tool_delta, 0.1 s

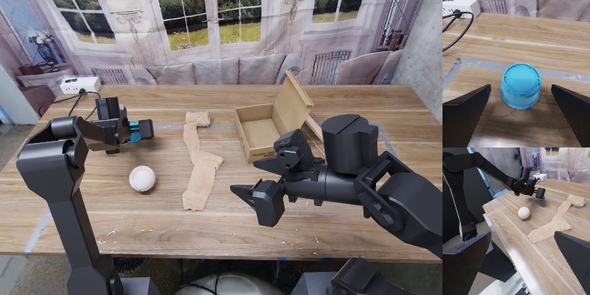R 44 400 300, -82 40 41, 53 25 81, 86. L -322 611 654, -11 61 78, 99 0 15, 86. Camera 658, -1 73 68, 100 2 0

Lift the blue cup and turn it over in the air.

R500500500500500500500 L498500525501500499500
